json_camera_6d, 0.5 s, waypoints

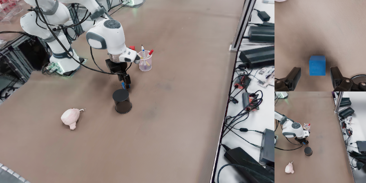R -76 -43 1020, 8 66 74, 51 61 -60, 60. Camera 751, -11 -66 -74
{"arm": {"position": [-0.076, -0.043, 1.020], "rotation": [0.856, -0.431, 0.286, 0.510, 0.612, -0.604], "gripper": 0.060}}

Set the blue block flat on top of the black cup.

{"arm": {"position": [-0.068, -0.034, 1.030], "rotation": [0.855, -0.440, 0.274, 0.509, 0.607, -0.610], "gripper": 0.055}}
